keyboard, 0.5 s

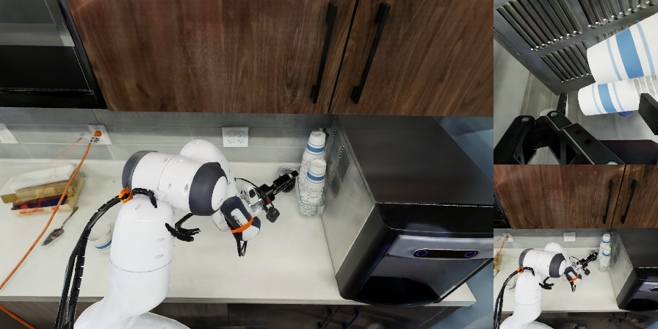R 198 736 729, 84 -26 48, 1 89 46, 73. Camera 1004, 1 68 73, 100 -2 0

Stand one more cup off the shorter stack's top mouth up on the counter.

> d13 r5 w4 i4 e1 j2 x1
